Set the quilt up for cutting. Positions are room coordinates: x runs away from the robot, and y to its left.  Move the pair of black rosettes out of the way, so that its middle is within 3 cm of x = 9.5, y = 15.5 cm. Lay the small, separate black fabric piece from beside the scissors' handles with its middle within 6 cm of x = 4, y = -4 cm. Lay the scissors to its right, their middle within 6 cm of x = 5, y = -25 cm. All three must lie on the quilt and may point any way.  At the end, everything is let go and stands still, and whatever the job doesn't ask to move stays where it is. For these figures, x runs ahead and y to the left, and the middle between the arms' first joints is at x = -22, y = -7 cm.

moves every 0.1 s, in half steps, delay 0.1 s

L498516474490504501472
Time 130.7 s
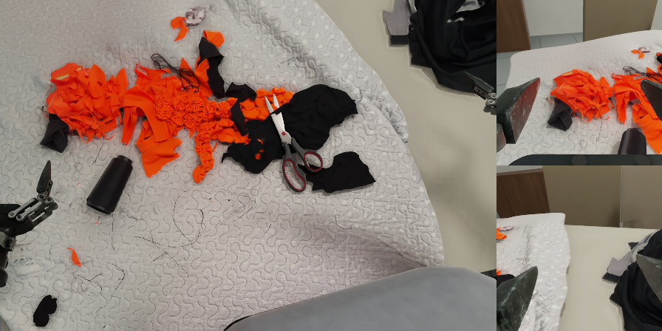C571 R598671360444527578582501558089e614692223 L409670312502525597600499498088e435680158

L497530447478506504472
L494522459484502504478e473434451
L496520457484504504493e471420447
L500536442476508504500
L493530445478506504500
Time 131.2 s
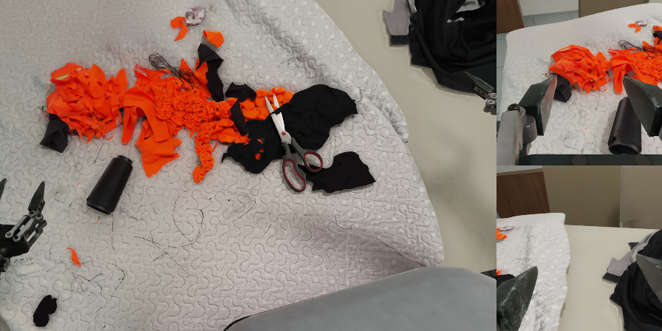C571 R598671360444527578582501558089e614692223 L409677300507541591600501493061e431667149

L495530445480504504500e484418456
L496534439475506506500e482400454
L495534443475506506500
L495530443478506504500
L494534437476506504500e491414473
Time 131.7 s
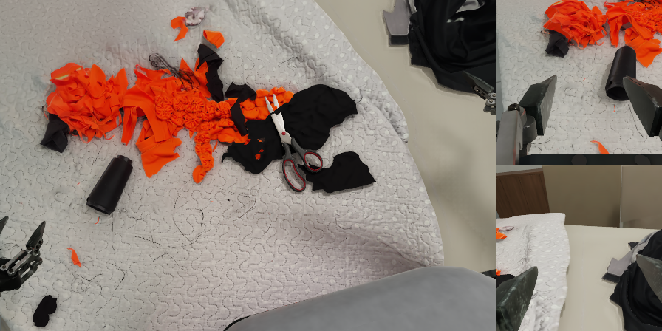C571 R598671360444527578582501558089e614692223 L408685286509558581599502487061e428650141

L493530445478506504500e486406475
L493536443477506506500
L494538437476506504500
L493532445478506502500e491420491
L493536449478506504500e480408498
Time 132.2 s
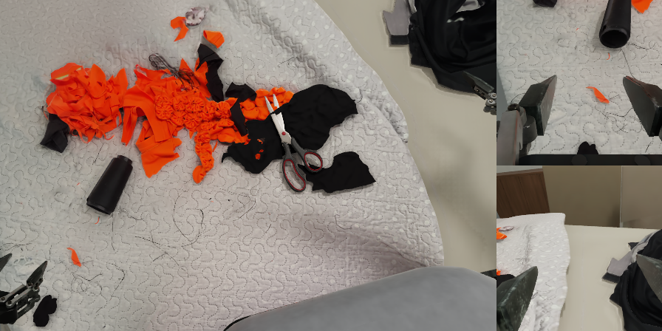C571 R598671360444527578582501558089e614692223 L407693272512573568598502481061e427633137

L493548443473506505500
L495542449478506504500
L496544457480506504500e475444514
L496548461478506504500e468444519
L499546464480506502500
